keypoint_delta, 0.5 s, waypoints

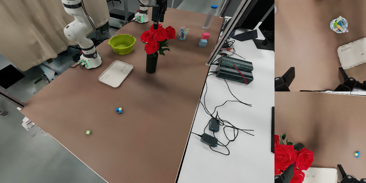R 105 284 625, 3 100 -5, -42 -3 -91, 89. L 577 345 1518, -18 98 -1, -66 -13 -74, 88. Camera 765, -2 81 58, 100 2 0

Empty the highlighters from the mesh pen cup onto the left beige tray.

L536626475410428504455514396
